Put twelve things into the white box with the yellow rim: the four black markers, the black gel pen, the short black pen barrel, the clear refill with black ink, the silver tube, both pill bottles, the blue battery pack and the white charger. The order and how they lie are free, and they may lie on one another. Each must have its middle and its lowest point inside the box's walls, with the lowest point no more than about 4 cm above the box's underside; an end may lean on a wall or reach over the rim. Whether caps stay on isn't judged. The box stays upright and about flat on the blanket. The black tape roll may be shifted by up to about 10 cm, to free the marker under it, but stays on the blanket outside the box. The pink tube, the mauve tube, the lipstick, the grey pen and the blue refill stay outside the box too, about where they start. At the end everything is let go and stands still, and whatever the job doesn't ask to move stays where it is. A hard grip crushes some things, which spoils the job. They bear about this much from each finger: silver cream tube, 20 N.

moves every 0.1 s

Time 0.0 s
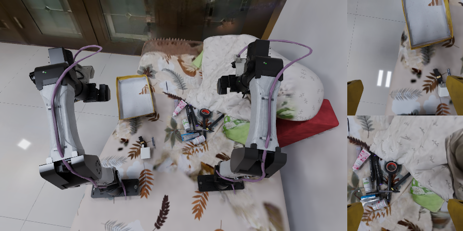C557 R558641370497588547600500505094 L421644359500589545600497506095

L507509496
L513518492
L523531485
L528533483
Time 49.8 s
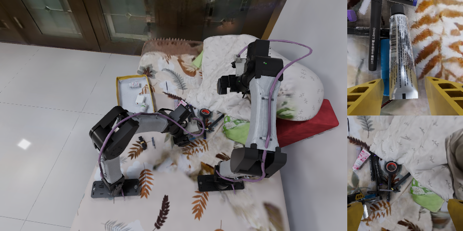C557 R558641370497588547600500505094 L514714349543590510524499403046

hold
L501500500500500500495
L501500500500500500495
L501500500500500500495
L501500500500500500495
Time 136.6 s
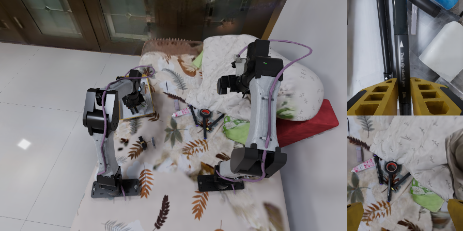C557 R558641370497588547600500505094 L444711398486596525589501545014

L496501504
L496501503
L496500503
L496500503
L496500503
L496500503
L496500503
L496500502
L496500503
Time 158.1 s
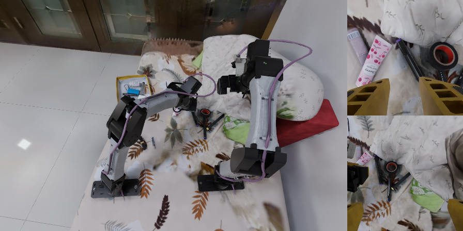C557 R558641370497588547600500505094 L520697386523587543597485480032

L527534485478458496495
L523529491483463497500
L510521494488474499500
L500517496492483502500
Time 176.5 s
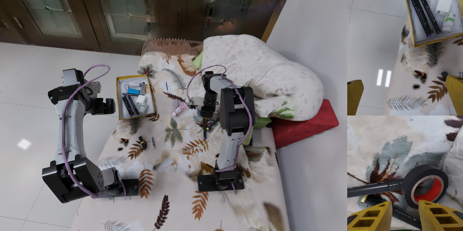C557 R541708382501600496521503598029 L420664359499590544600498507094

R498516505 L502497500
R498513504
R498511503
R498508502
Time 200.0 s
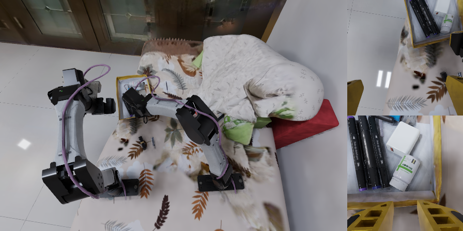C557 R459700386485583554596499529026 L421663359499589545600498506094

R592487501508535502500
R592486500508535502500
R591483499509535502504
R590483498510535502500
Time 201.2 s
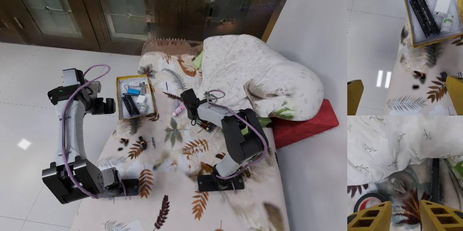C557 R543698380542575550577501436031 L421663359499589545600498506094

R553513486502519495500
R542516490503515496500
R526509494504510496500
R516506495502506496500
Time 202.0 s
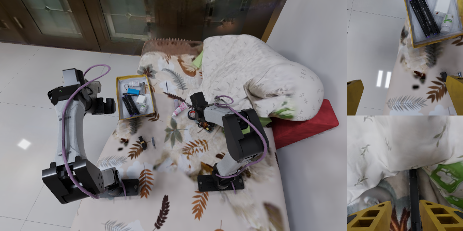C557 R553703378549574547567502426031 L421663359499589545600498506094

R511500491499503496500
R510500491499503496500
R510500491499503496500
R510500491499503496500
R511501491499503496500
R511501491499503496500
R509500492499503497500
R508499494500503497500
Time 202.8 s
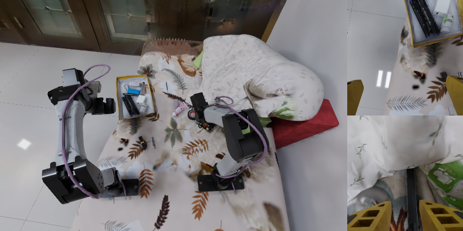C557 R554703377550573546567501426031 L421663359499589545600498506094

R508498495500503497500
R508498494500503497500
R507499495500503497500
R507499494500502497500
R507499494500502498500
R507499494500502498500
R507499495499502498500
R507499495500502498500
R506498495500502498500
R506499495500502498500
R506499495500502498500
R507507494
R507515494499501498500
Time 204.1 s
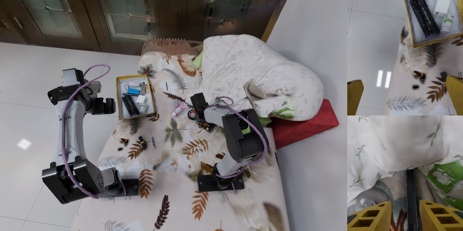C557 R554704377550573546567502425031 L421663359499589545600498506094

R507521494
R506523495499500497500
R505520498
R504517499
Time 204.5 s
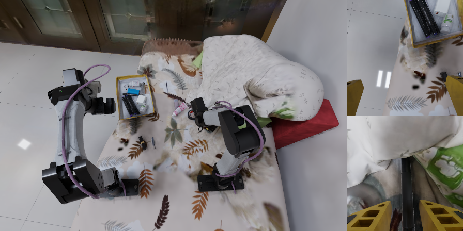C557 R555711376551573545567500426031 L421663359499589545600498506094

R503514500
R504512499
R504510498
R504508497
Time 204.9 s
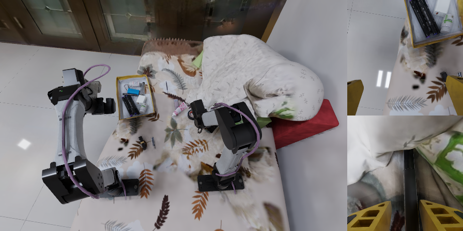C557 R554715377550573546567501426031 L421663359499589545600498506094

R505505496
R505503495
R505502495
R505502494
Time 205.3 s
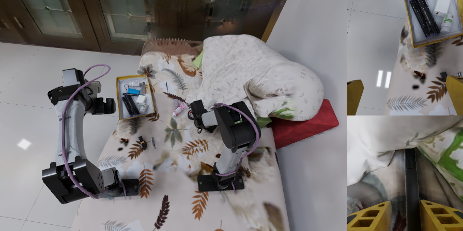C557 R554715378550573547567502426031 L421663359499589545600498506094

R505502494
R505502494
R505502494
R505502494498500498500
R505502494
R505502494
R505501496
R505500496
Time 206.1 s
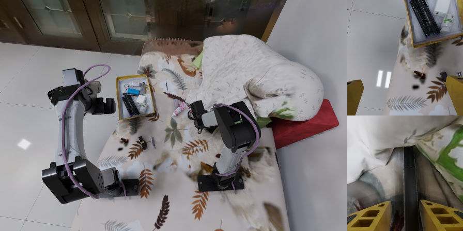C557 R554716377550573547567501426031 L421663359499589545600498506094

R505500496
R504500496
R504500496
R504500496
R504500496
R504500496
R504500496
R503500497
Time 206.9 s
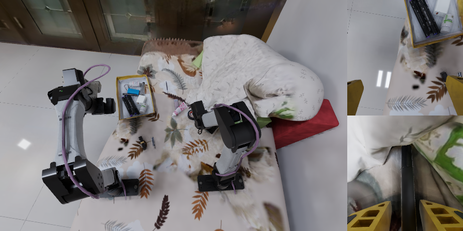C557 R555716376551573546567500426031 L421663359499589545600498506094

R502499498
R502498499
R502498499
R502498499
R502498499
R502498499500501499495
R501498499500501499495
R501499499500501499491
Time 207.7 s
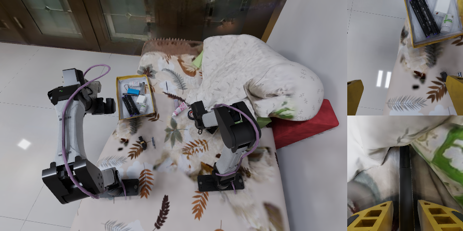C557 R555716376551573546567499426026 L421663359499589545600498506094

R500499499500500499491
R500499500500500500491
R500499500500500500491
R500499500500500500492
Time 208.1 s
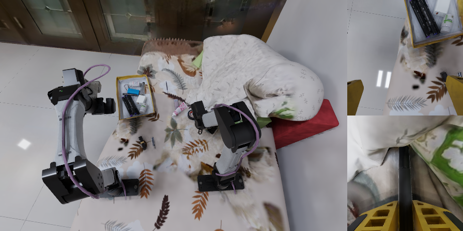C557 R555716376552572546567499426015 L421663359499589545600498506094

R500499500500500500493
R500499500500500500495
R500499500500500500495
R500499500500500500506
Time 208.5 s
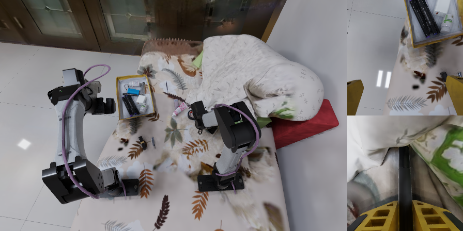C557 R555716376552572546567499426014 L421663359499589545600498506094

hold
hold
hold
R491498494
R483496488
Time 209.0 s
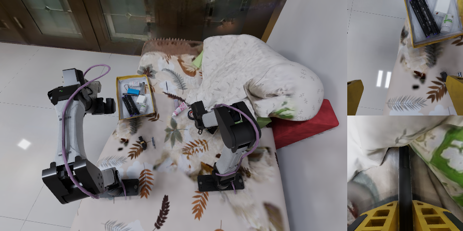C557 R555716375552572545567499426014 L421663359499589545600498506094

R476482483
R471469481
R470449489503498501500
R471435496503494501500
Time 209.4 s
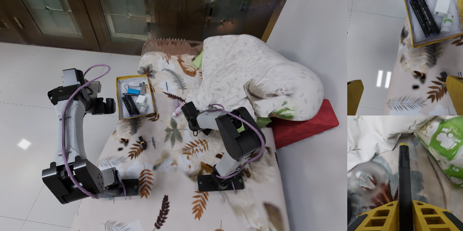C557 R545706371549573548570500429014 L421663359499589545600498506094

R456449504501487500500
R441468508499480498500
R428491511497475496500
R423502515496473496500
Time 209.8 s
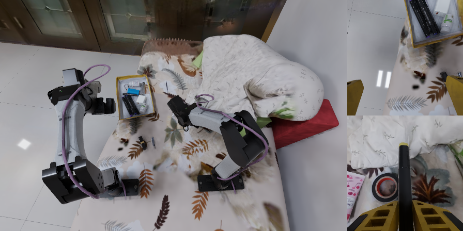C557 R529695375539571558582503442014 L421663359499589545600498506094

R420504519498473498500
R415501523499472500500
R410499525500470503500
R407499525500469503500
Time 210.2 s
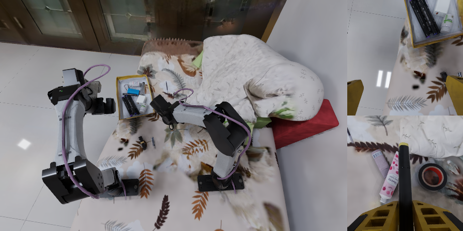C557 R504696382524572565595496470014 L421663359499589545600498506094

R408500524500469504500
R408500522500469503500
R411500520500470504500
R413500519500471504500
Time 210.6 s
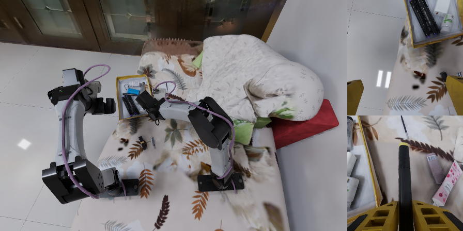C557 R483696388507572569600496493014 L421663359499589545600498506094

R417500516499472504500
R420501515499473504500
R425501512499474504500
R428502510499475504500
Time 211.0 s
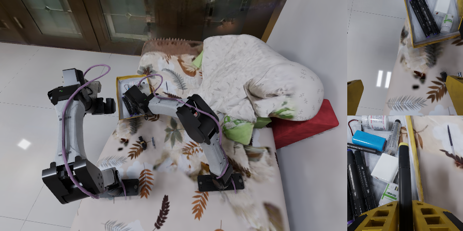C557 R463696395491573568599496516014 L421663359499589545600498506094

R433503508499477504500
R436505507499478504500
R445512504499480503500
R451519503499481502500
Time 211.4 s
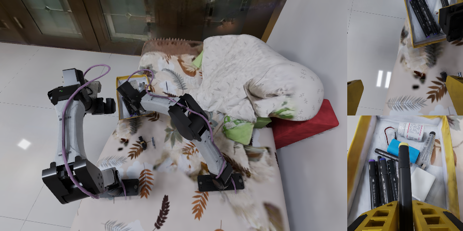C557 R447697400478573565594497535014 L421663359499589545600498506094

R461525501498485502500
R466526501499488503500
R472522501500491505500
R474517502501493506500
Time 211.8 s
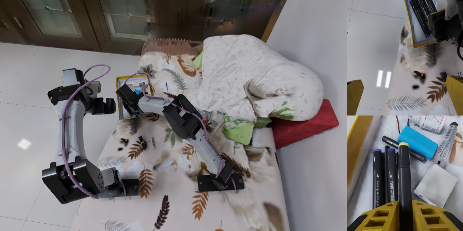C557 R443705401476575561590495542014 L421663359499589545600498506094

R476511503501494507500
R478510502501495507500
R479508501501496507500
R480506500501496506500
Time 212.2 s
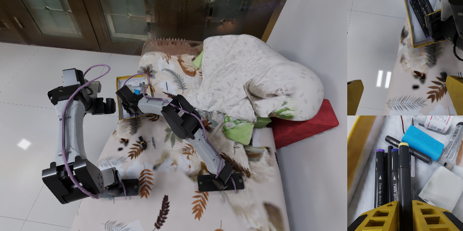C557 R441707401474574561590496544014 L421663359499589545600498506094

R482505500500496506500
R483506500500497505500
R483506499500497505500
R483506499500496505500
R483505500500497505500
R483505500500497505500
R483505499500497505500
R483505500500497505500
R483504500500497506500
R483504500500497506500
R483504500500497506500
R483504500500497506500
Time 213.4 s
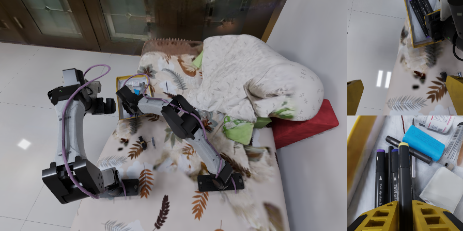C557 R441707401473574561590496544014 L421663359499589545600498506094

R483504499500497505500
R485504499500497505500
R488501499500498504500
R490500498500498503500
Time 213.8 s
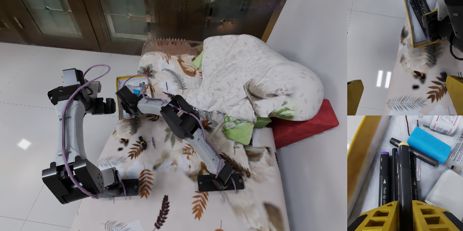C557 R439708402471573561589498545014 L421663359499589545600498506094

R491501498500498502500
R491501498
R491501498
R492501498
R492501498
R492501498
R492501497
R492501497499498502514
R492501498499498502511
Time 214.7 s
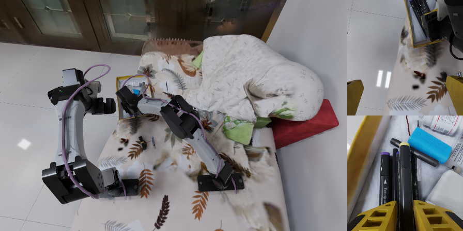C557 R439708402470573561589498545022 L421663359499589545600498506094

R492501498499498502507
R492501498
R493501498
R493501498
R495489495
R497476492
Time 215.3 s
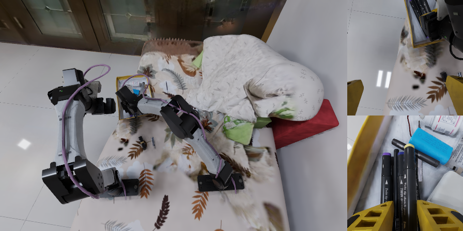C557 R439708402470573561589498546026 L421663359499589545600498506094

R508459487499501501500
R519442482498503501500
R540433479498505502500
R560436477498507501500
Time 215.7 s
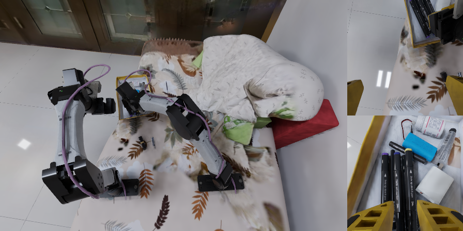C557 R443699399472575560590499544026 L421663359499589545600498506094

R576453477496508499500
R583469480494510498500
R587478483493510497510
R585480480493509498510
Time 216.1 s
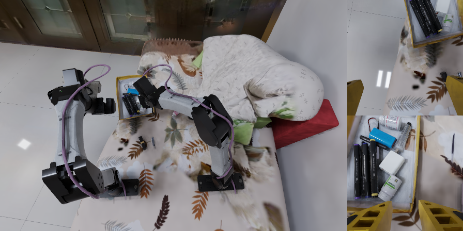C557 R470686392479578560594499535032 L421663359499589545600498506094

R581477477493508499521
R579475476494507499516
R579476476494507499524
R580480474493506498516
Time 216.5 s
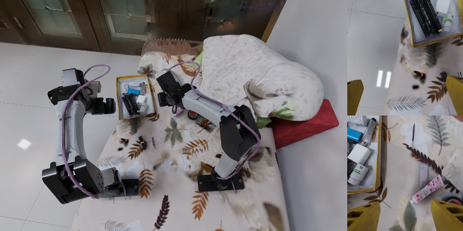C557 R496677387485579559597500524060 L421663359499589545600498506094

R581483472492505498524
R580485471491505498516
R579486470490504498523
R576487469490503497515
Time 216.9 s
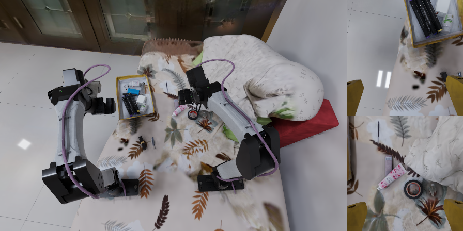C557 R523669382492582557599501512089 L421663359499589545600498506094

R571489468489502498508
R566490467489501498500
R556489470491499499500
R548485474493498500500
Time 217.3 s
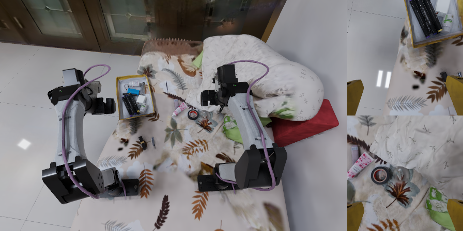C557 R548666375500587550600499502093 L421663359499589545600498506094

R536484479495496501500
R529485481496496502500
R513489485497495502500
R500494488498494502500
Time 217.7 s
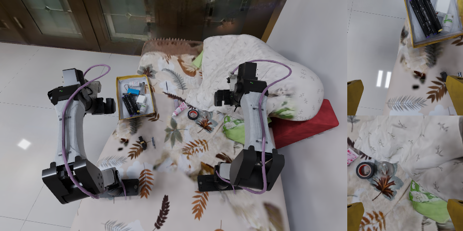C557 R559663372502588548600498500093 L421663359499589545600498506094

R493496491499494502500
R493496493500496502500
R493496494500497502500
R493496494500497502500
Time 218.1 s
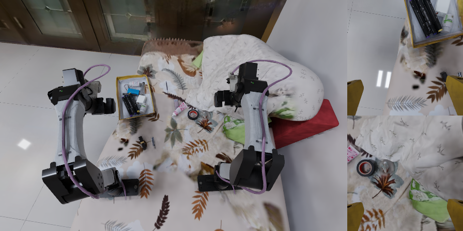C557 R559663371500589547600498502093 L421663359499589545600498506094

R494496494500498502500
R494496494500498502500
R494496494500498502500
R494495495500498502500
R494496495500498502500
R495495495
R495495496
